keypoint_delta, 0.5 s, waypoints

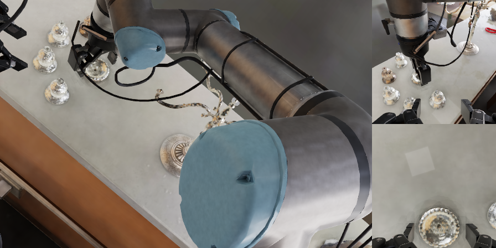R 100 826 552, 0 100 0, -80 0 -60, 78. L -51 686 460, 69 71 13, 19 0 -98, 63. Camera 847, 32 83 45, 93 -36 0

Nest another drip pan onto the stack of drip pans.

R500494501497500497504501503 L500500500499500505501500496
